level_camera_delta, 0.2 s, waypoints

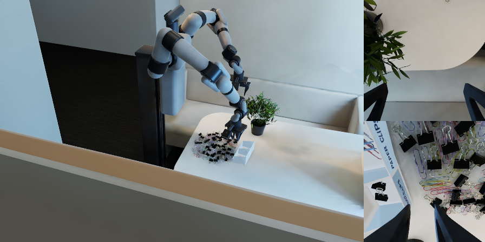R 291 1180 1558, 7 100 5, -78 3 63, 28. L 310 1024 1785, -1 100 3, -95 -2 31, 89. Base. Camera 1248, 0 56 83, 100 0 0

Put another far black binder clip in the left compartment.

R485504500499498503499 L500500500 B500500500
